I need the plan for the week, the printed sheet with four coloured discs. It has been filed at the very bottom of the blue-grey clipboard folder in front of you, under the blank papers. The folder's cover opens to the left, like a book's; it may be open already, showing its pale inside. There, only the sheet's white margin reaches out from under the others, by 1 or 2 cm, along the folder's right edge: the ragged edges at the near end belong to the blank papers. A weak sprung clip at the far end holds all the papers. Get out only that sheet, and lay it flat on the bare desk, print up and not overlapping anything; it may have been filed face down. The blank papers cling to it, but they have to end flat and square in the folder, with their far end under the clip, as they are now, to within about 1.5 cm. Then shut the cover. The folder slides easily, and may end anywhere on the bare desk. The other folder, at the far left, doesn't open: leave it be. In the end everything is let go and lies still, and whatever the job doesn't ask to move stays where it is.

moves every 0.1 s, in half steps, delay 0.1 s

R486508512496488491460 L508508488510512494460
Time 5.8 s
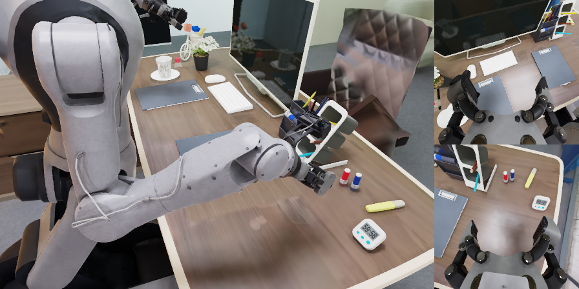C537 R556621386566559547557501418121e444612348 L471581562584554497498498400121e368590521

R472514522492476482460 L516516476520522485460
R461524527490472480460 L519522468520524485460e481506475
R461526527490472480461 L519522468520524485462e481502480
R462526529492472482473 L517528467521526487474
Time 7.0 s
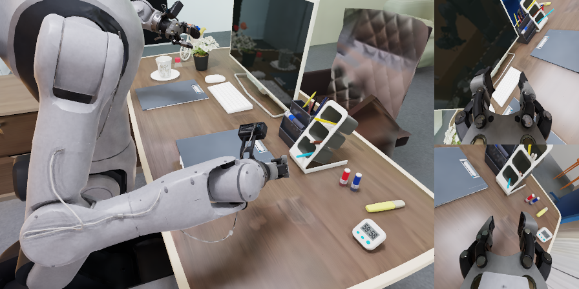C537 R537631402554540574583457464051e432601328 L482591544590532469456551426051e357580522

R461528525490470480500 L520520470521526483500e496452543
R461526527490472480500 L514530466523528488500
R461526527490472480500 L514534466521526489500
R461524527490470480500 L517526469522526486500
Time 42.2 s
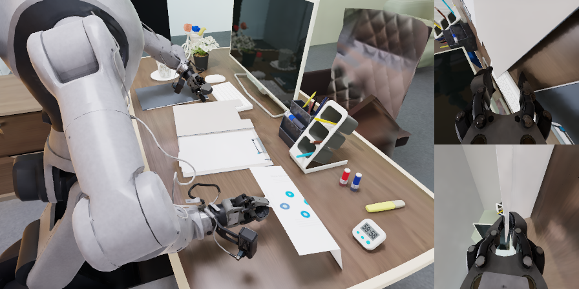C537 R530640374596503527497600499010e470577311 L490661557559558444457582538050e409575543

R453540487495500515491
R475522491498500510491e477502492
R492506497e480502493
R500498496
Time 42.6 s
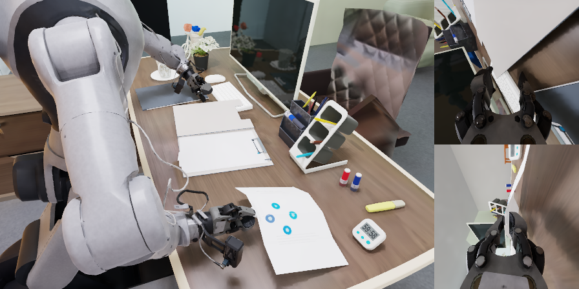C537 R523646372595511527489599496010e467577310 L490661557559558444457582538050e409575543

hold
hold
R503496501
hold
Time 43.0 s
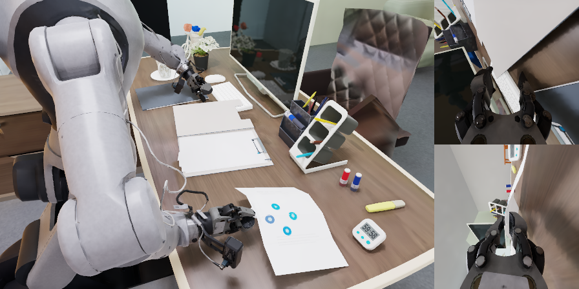C537 R523646372596512527489599497010e466577310 L490661557559558444457582538050e409575543

hold
hold
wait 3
R500500500500500500540
R500500500500500500540
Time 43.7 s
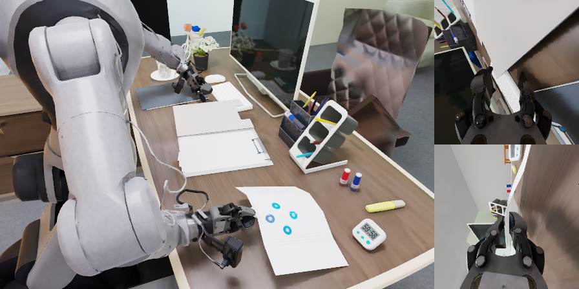C537 R523646372596512527489599497014e466577310 L490661557559558444457582538050e409575543

R500500500500500500533
R500500500500500500513
hold
hold
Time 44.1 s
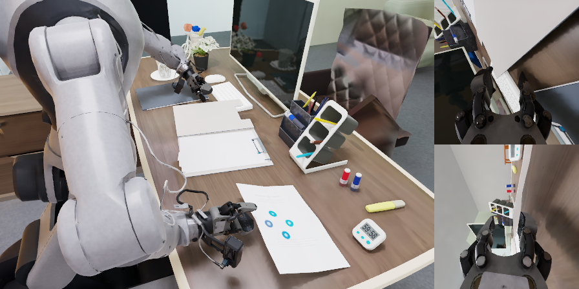C537 R523646372596512527489599497050e466577310 L490661557559558444457582538050e409575543

hold
hold
R482518494498500505500
R465536489496500512500
R450544484495500519500
